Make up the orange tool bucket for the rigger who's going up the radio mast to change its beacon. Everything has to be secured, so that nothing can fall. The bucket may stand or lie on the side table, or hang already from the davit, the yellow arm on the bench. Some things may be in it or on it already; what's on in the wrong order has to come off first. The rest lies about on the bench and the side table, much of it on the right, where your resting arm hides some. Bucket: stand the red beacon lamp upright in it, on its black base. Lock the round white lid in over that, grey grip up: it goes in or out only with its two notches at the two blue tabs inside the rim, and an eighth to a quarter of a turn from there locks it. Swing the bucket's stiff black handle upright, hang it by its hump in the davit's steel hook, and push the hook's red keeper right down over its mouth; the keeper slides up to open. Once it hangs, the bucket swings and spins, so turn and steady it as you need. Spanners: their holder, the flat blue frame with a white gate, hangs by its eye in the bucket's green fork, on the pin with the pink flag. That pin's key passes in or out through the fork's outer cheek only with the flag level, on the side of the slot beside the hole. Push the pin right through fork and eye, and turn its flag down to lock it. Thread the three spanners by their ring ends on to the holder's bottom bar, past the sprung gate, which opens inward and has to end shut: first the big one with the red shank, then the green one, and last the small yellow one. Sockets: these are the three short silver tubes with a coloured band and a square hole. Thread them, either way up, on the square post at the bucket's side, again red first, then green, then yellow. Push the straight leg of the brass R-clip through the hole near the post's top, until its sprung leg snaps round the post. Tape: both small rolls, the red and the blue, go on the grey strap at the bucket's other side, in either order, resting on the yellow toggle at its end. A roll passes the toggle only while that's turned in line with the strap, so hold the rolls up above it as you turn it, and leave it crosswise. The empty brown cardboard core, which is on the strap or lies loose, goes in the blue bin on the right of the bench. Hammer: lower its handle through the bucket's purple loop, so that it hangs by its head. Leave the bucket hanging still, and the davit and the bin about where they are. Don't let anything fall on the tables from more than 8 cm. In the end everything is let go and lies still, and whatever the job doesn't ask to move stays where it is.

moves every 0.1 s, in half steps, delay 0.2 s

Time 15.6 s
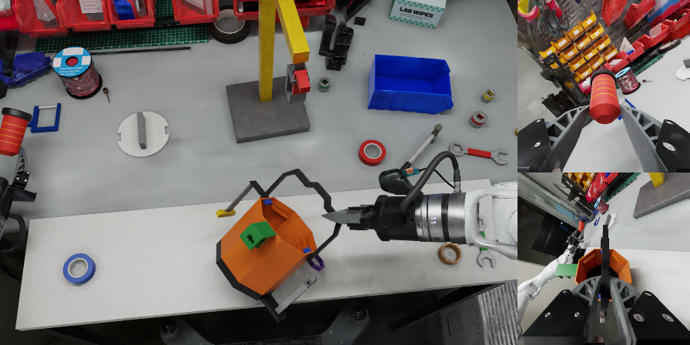C564 R526678321417552518554571544009e634647244 L376696367503503600575566496042e392652225

R483472515526486480491 L545468510501520532490
R483476515524486480491 L545470510499520532490
R483478513524484480491 L545472510499520530490
R485482513526484480491 L545470508503520530490
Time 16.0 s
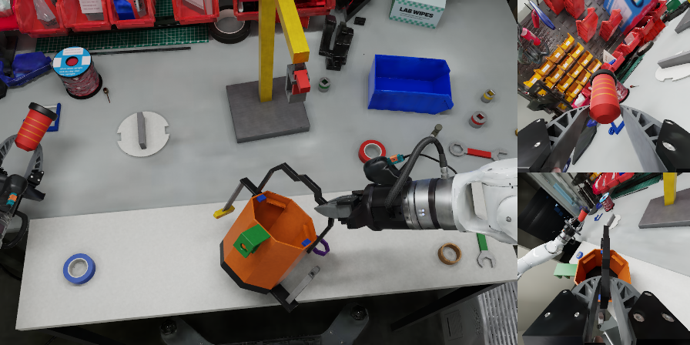C564 R522674323423561518558554562009e632640252 L386692369518507598556582484042e392651225

R483486513526486480491 L548474506503520530490
R483488513524486480491 L552478505503522528490
R483492513524484478491 L554478503505524529490
R483496513524484478491 L552480501505522529490
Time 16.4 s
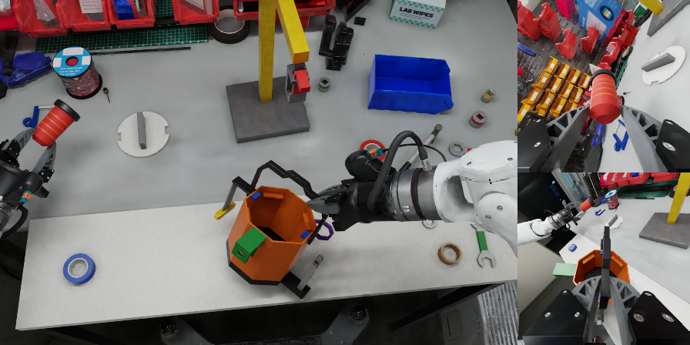C564 R518672325431569521556533576009e629633258 L397688369531511594533592478042e392651226

R483502513524486480491e478452518 L550480498506522527490
R485506513524486480491e477450514 L553478497508524527490
R489508511522486480491 L547480494508522527490
R489508507518488484491 L539482493506516521490
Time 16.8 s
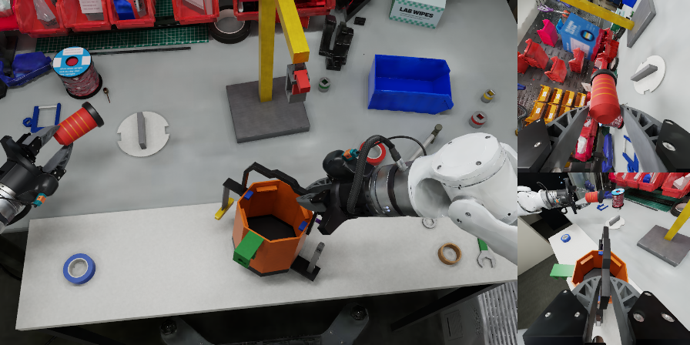C564 R515672327437574526551514585009e626627262 L407686368543515589512597478042e392652226

R490508505513490487491 L533484495505514516490
R494504503509494493491e486470499 L518488498503508510490
Re491470491 L512488499503506506490
L516492495501508508490
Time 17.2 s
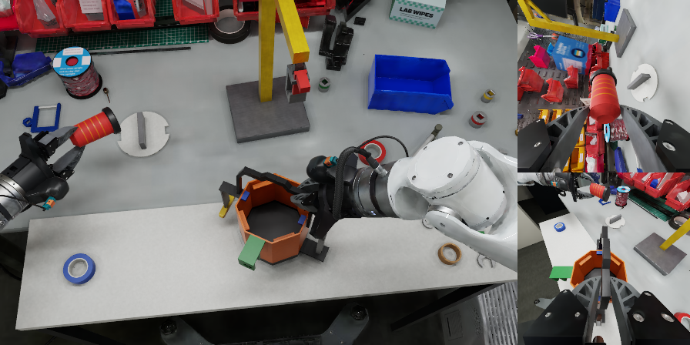C564 R513673328442576529545501589009e623621264 L413685367549519585497598480042e392652227

L516488497503508508490
L516488497503506508490
Re493480493 L516490497503506506490
Re491476491 L514490497503506508490
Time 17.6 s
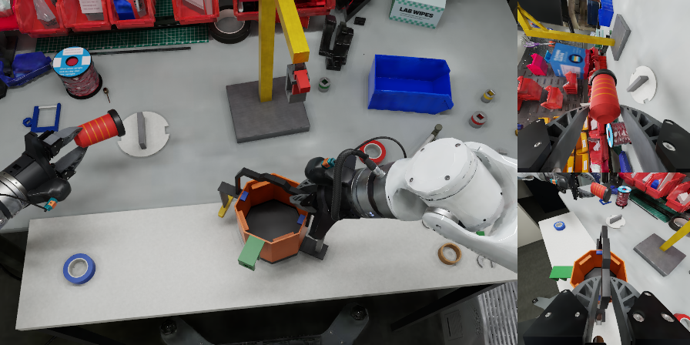C564 R513674328442576529545500589009e622617262 L417684366553522582489598481042e392652227

L510488497503506506490
L508488499
L502492502
L500494502
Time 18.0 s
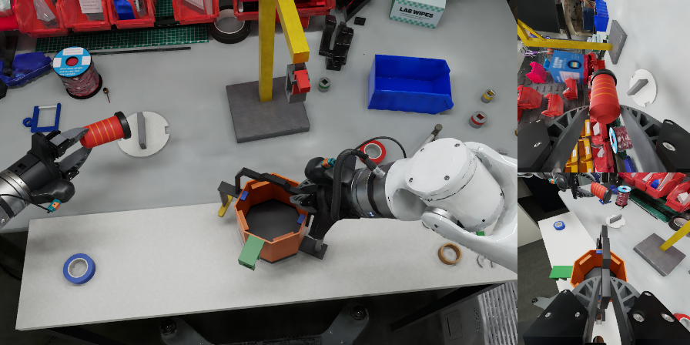C564 R513674328443577529545500589009e621616261 L418683365555523581485597483042e392651227

L498494502
L500496500
L500496500
L500494500
L500494502
L500496502
L500496500
L500494500
L500494500
L498496502
L498496502
L498494500
L500494500
L500496500
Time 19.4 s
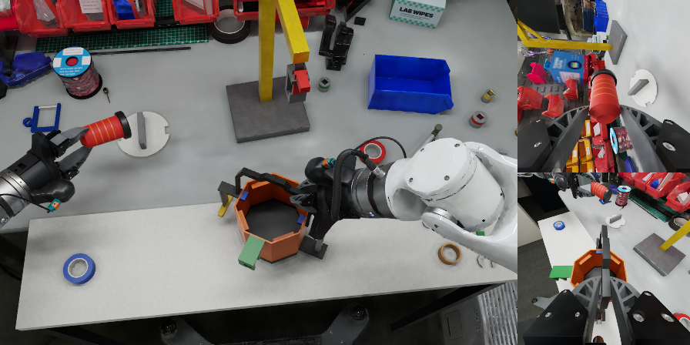C564 R513674328443577529545500589009e621616261 L418683365555523581485597483042e392652227

L500496500
L500494500
L498494502
L498496502
L498494500
L500494500
L500496500
L500496500
L500494500
L498494502
L498496502
L498494500
L500494500
L500496500
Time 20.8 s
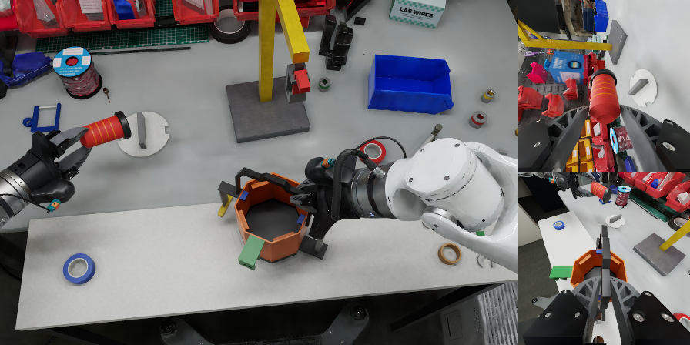C564 R513674328443577529545500589009e621616261 L419684365555523580484597483042e392651227

R502500500 L513492493503506508490
R504502498500500502491 L526488484505512516490
R506504497502500504491 L538480477508516523490
R507504495 L545478472510520527490
R503502494e501490486 L549478468509522529490
R500500496e495482488 L547476470509522529490
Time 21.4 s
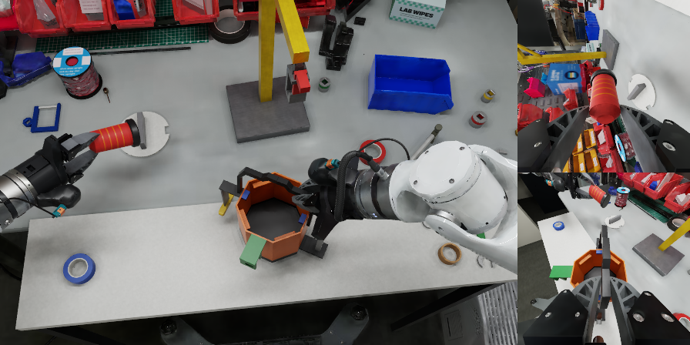C564 R514674328441575530546500589009e622616260 L427682360560531574465593490042e392650226

L549476470509522529490
L547478470509522529490
R498500496 L549480468509524531490
R498500496 L547480470509522531490
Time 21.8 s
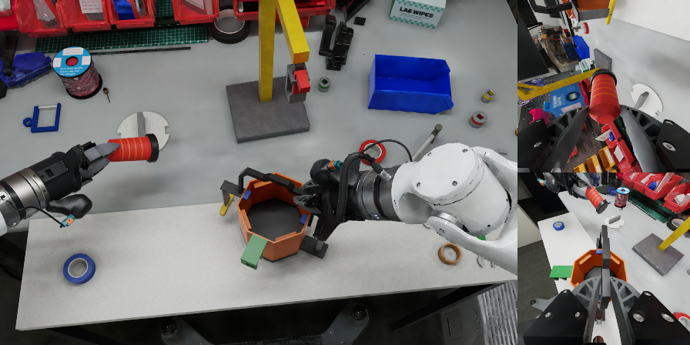C564 R515674328442575530546500589009e622615259 L438680353564540565445583503042e392648224

Re495484491 L549478470509522529490
Re493480489 L549480470509522529490
L551480472509522529490
L555480471509524529490
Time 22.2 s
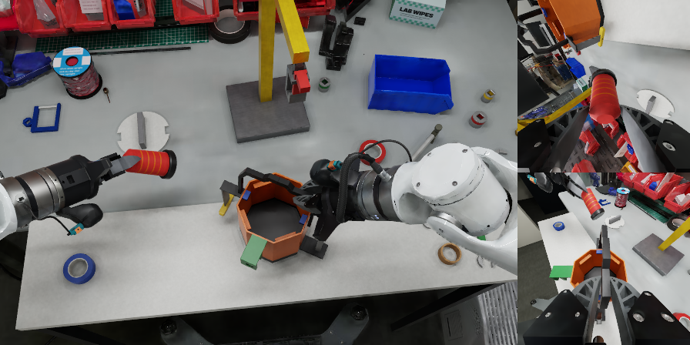C564 R515674328442575530546500589009e621614258 L446678347564550558431570515042e392648225

L555478471511524529490
L555478471511524529490
L555482471514520527490
Re495486491 L533482485509512515490
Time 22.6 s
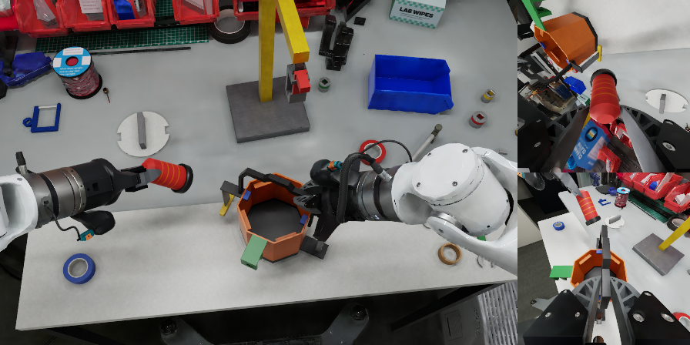C564 R515674328442575530546500589009e621612258 L456676341561561551421553531042e392648227

Re493484491 L510484495499508506490
L523484490505510514490e501470506
L519468492505514514490e503454508
L533450485510522525490e509414511
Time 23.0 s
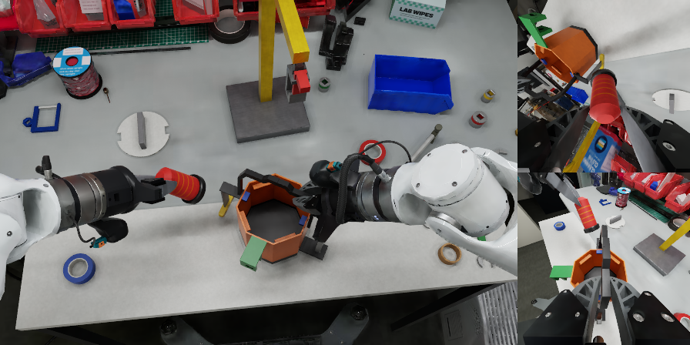C564 R514674327441575530545500589009e620611257 L462678337558566548419545537042e392646228

L544446476513528533490e515390511
L551444466516532546490e521370510
L552442458519534554490e530356505
Re495488493 L548444454523534558490e538350499
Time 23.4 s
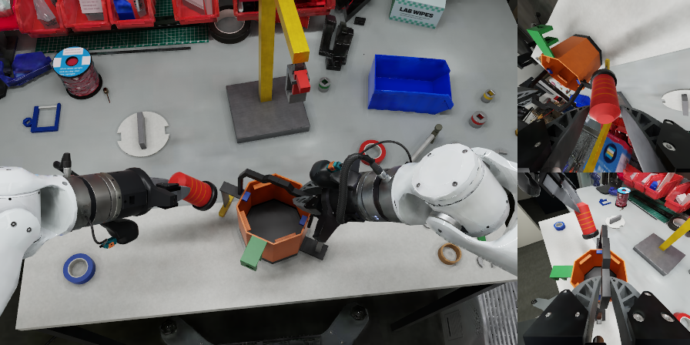C564 R514674327441575530545500589009e620610257 L471676334558570542421537548042e394635231

Re495486493 L548450452521534558490e547354494
L554456461520526550490e555368495
L559470467515520537490
L536492477506512523490
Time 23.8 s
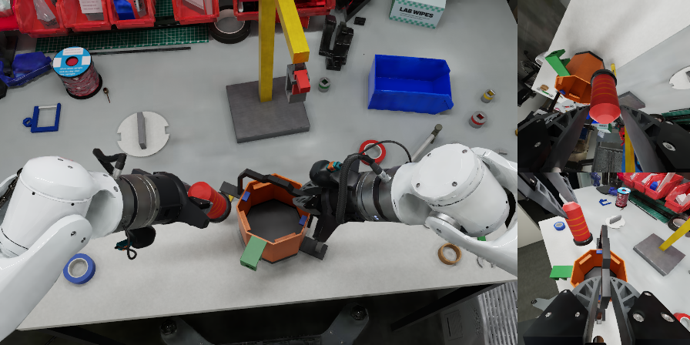C564 R514674327441575530545500589009e619609256 L480669327543581541424508565042e400618232

L535498487505498512490e549430486
L541500488505490507490e562420477
L538500483505490510490
L523500492503494508490
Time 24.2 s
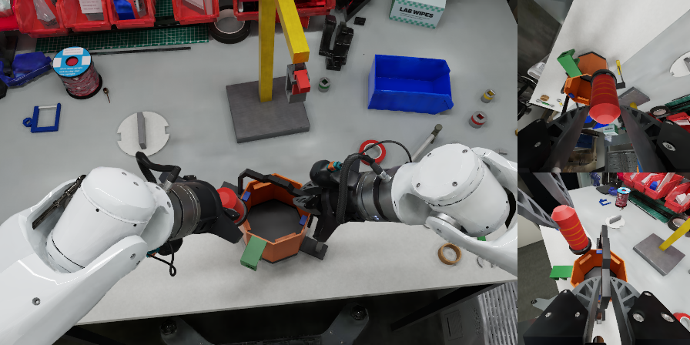C564 R514674327441575530545500589009e619609256 L489669323536583543425499566042e409603231

L519502494502492504490
L520502498502488500490
Re495490493 L518504496502490500490
Re495490493 L514504497502492500490
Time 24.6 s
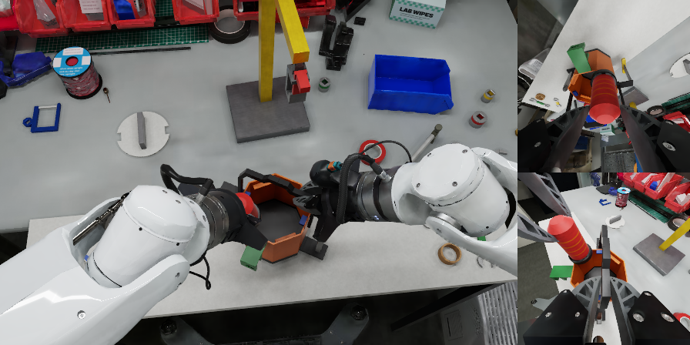C564 R514674327441575530545500589009e619609256 L494669321531583546420496560042e418594229

L512502497502492500490e533476487
L512500497502492500490e533476487
L512502497502492500490
L510502499502494500490
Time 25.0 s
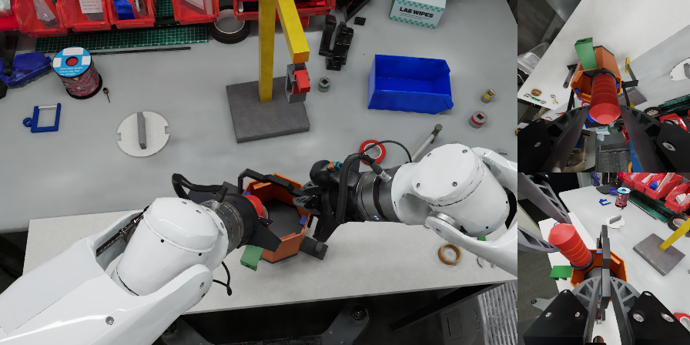C564 R514674327441575530545500589009e619608255 L497669321529583549416497555042e424589227

L506500499
hold
hold
hold
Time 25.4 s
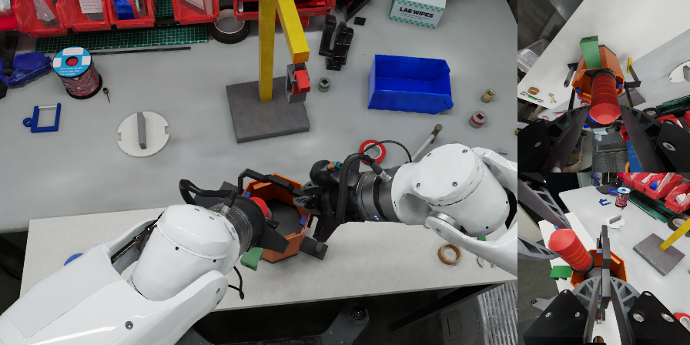C564 R514674327441575530545500589009e619608255 L499670321527582550415496553042e427587226

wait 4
L504506504500496498490
L509512509503490494490
L509530507500490496490
L508544505498492498490
L508552503496494500490
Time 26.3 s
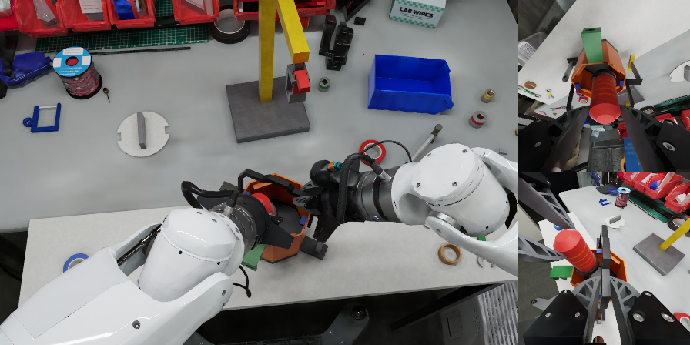C564 R514674327441575530545500589009e619608255 L501671323527580554412498548042e429586228

L506558501492496503490
L507560507490498505490
L511560513488500505490
L513560513485500507490e528504571
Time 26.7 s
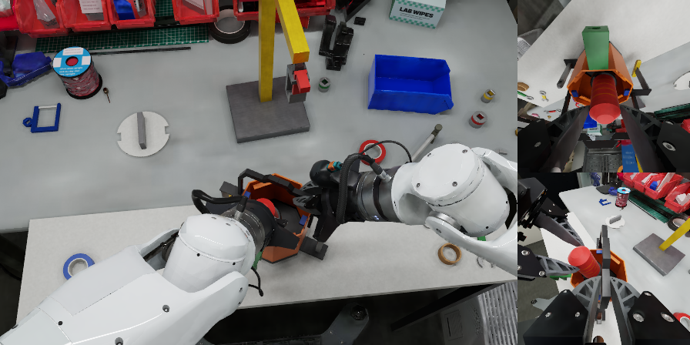C564 R514674327441575530545500589009e619608255 L503682325525582551410499544042e435584237

L515560513485500507490e528508573
L513558511485500507490
L509550509488500505490
L507540507490502505490
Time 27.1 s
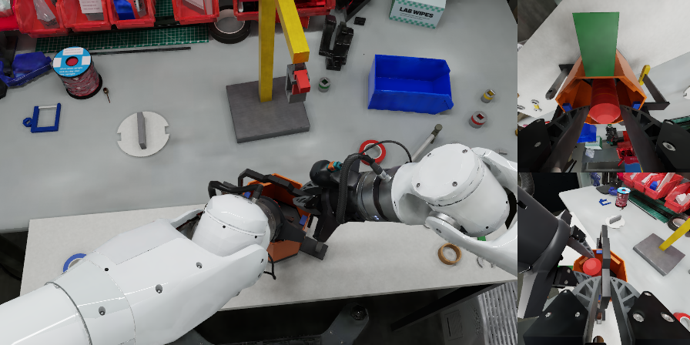C564 R514674327441575530545500589009e619608255 L505691328521587545410499544042e440584247

L506532505492502503490
L506526505492500503490
L506522503494500503490
L506520503494500501490
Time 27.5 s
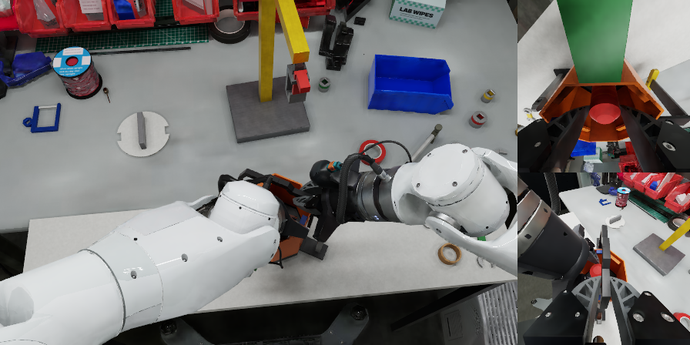C564 R514674327441575530545500589009e619608255 L506698330519590539410499544042e445586254

L504514500
L502514500
L500518498
L500518498
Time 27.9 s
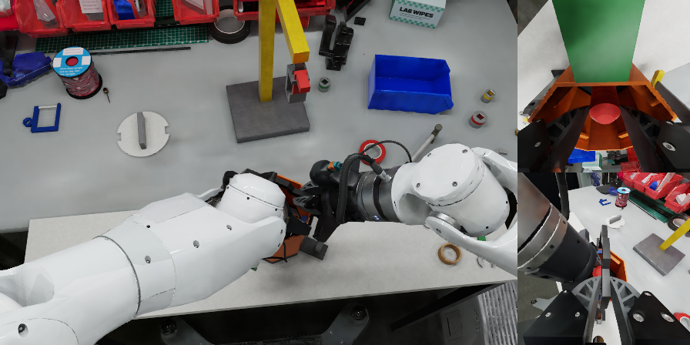C564 R514674327441575530545500589009e619608255 L507700331518591538410500544042e446586257

L500512496
L500508496
L500504496
L500504496
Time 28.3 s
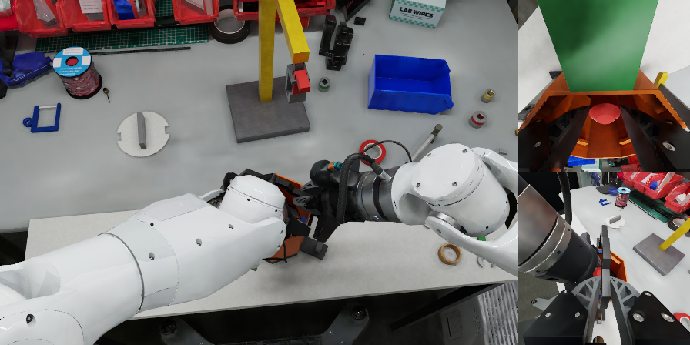C564 R514674327441575530545500589009e619608255 L507702331518591538410500544042e447587258

L500504498
L500504498
L500504498
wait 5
L500500498500500502514
L500500498500500502512
L500498500500500500509
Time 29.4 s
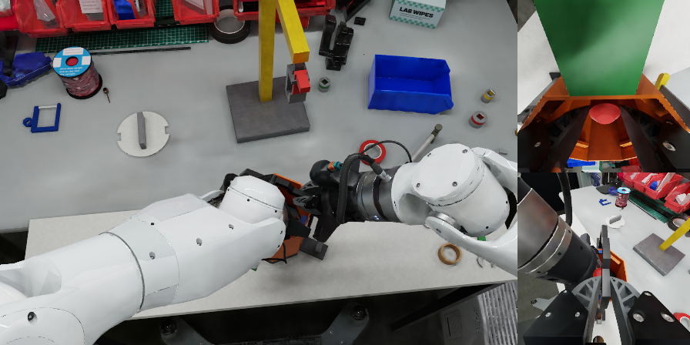C564 R514674327441575530545500589009e619608255 L507702330518591537410500544048e447587258

hold
hold
hold
L496484496
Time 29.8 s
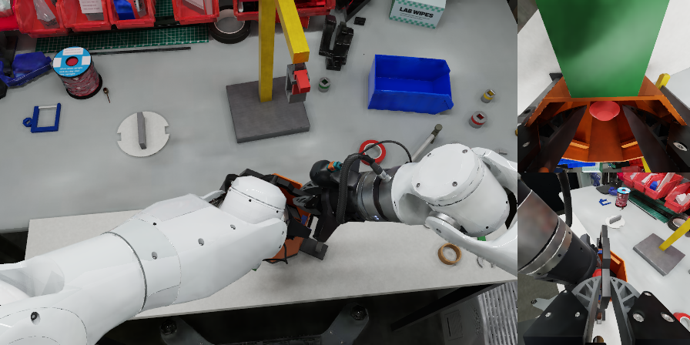C564 R514674327441575530545500589009e619608255 L507702330518591537410500544053e447586257

L495472491
L491450483
L484436476
L491452489
L485454489
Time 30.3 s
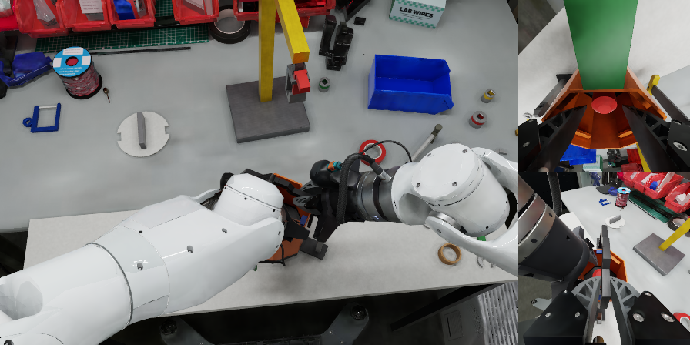C564 R514674327441575530545500589009e619608255 L505693327518591536410500545053e443585251

L474448478498496498500
L474440482500494496500e454504454
L470458497499484488500e451512467
L467476507496474478500
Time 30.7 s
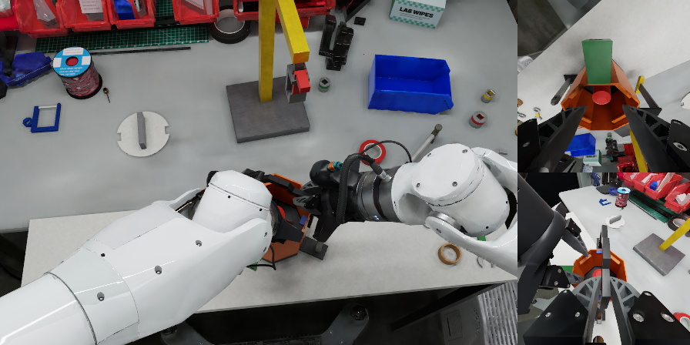C564 R514674327441575530545500589009e619608255 L501685323517592536410501543053e438584243

L463490515496470478500
L464496517496470478500
L467502515494470477500
L469504515494470477500
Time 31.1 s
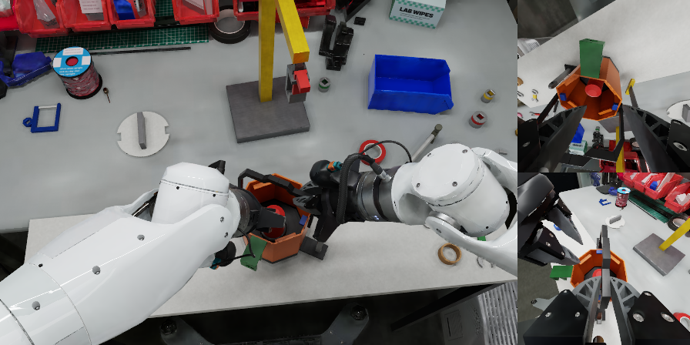C564 R514674327441575530545500589009e619608255 L494682325524590537404516524053e430587239

L469504515494470477500
L469504515494470477500
L468504517494470477500
L466506519494470477500e460530496
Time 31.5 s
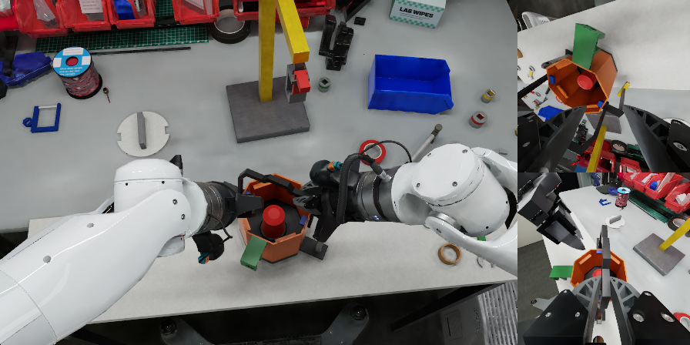C564 R514674327441575530545500589009e619608255 L487683329531587539406533501053e423591237

L466506521494470477500e458532498
L470508521494470477500
L472508524494470477500
L474508524494472477500
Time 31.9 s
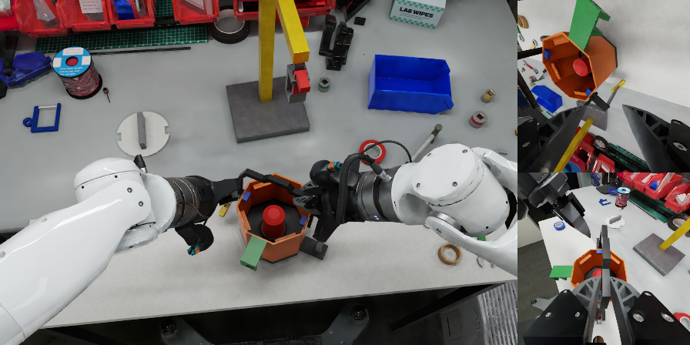C564 R514674327441575530545500589009e619608255 L480684333535583543414547480053e417595236

L478510526496472476500
L484512527496470476500
L486512525494470475500
L484512527494472475500
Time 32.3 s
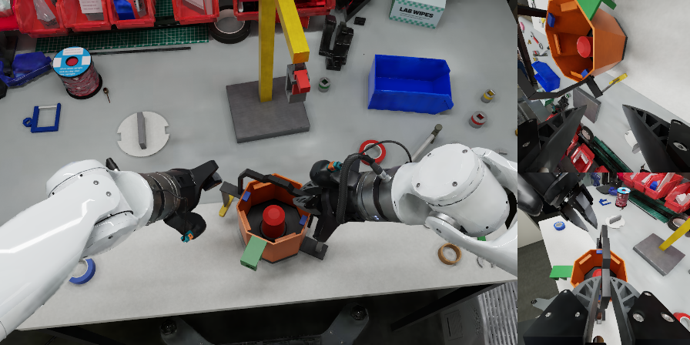C564 R514674327441575530545500589009e619608255 L475686339539578549430559461053e412600236

L482512526494472475500
L484514527494470477500
L484514525496470478500e475532506
L484514523496472476500e474536504
